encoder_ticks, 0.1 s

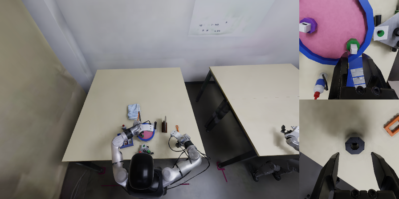R joints -95 -83 108 3 60 46 42, 253 -273 45, 6 10 -99, 72 -70 -2, 50. L joints -107 37 -88 18 -30 51 -76, 313 39 125, -2 -9 -100, -100 5 2, 23. Camera -65 -41 1072, 62 1 -79, 0 -100 -2
963,1108,3281,2083,2733,2569,2528,50,827,2465,1049,2247,1706,2629,1179,23

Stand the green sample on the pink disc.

963,1108,3281,2083,2733,2569,2528,50,877,2618,1112,2215,1643,2514,1129,24
